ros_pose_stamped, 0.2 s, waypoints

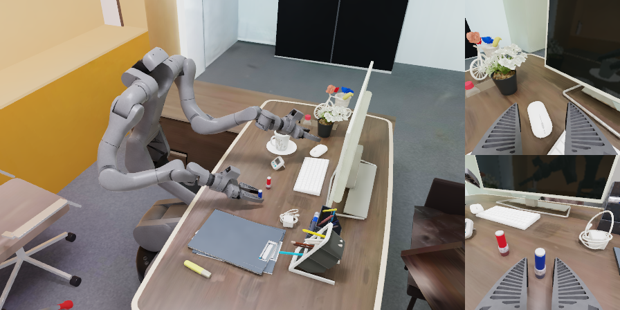R 518 -77 35, 79 40 -47, 45 -89 0, 49. L 666 373 132, 60 63 -49, 72 -69 0, 89. Camera 901 -1460 1240, -29 77 -56, 94 35 0
right_pose: {position: {x: 0.5183, y: -0.0771, z: 0.0348}, orientation: {x: -0.832, y: -0.200, z: -0.503, w: 0.121}}
right_gripper: {position: 0.0488}
left_pose: {position: {x: 0.6663, y: 0.3726, z: 0.1318}, orientation: {x: -0.794, y: -0.339, z: -0.464, w: 0.198}}
left_gripper: {position: 0.0886}

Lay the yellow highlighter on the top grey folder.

right_pose: {position: {x: 0.5173, y: -0.0772, z: 0.0356}, orientation: {x: -0.831, y: -0.200, z: -0.504, w: 0.121}}
right_gripper: {position: 0.0503}
left_pose: {position: {x: 0.6662, y: 0.3728, z: 0.1318}, orientation: {x: -0.794, y: -0.339, z: -0.464, w: 0.199}}
left_gripper: {position: 0.0894}
